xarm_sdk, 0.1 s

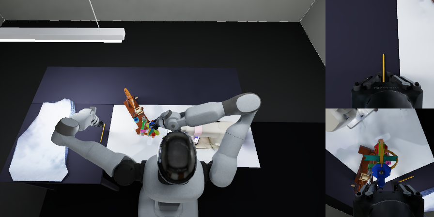R 332 122 349, 32 44 -84, -82 57 -1, 34. L 439 558 59, 18 0 -98, -3 -100 0, 12. Camera -170 42 1427, 50 1 -87, 1 -100 0
right.set_servo_cartesian([331.7, 122.0, 349.4, -179.3, 33.0, -124.7])
right.set_gripper_position(287)
left.set_servo_cartesian([438.8, 557.7, 59.4, -179.9, -10.3, -1.7])
left.set_gripper_position(101)

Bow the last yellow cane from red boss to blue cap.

right.set_servo_cartesian([336.9, 117.6, 351.2, -180.6, 32.9, -127.2])
right.set_gripper_position(254)
left.set_servo_cartesian([438.6, 557.7, 59.5, -180.0, -10.3, -1.7])
left.set_gripper_position(105)
